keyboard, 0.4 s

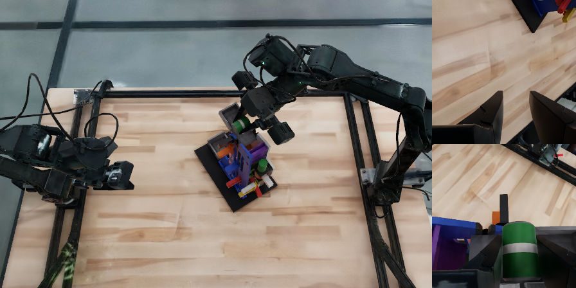R 50 732 396, -65 72 -26, -51 -16 84, 26. L -227 819 274, 59 80 -9, 78 -59 -20, 22. Camera 1041, -1 90 43, 100 1 0

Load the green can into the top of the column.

R> f7 w1 x26 L> x1
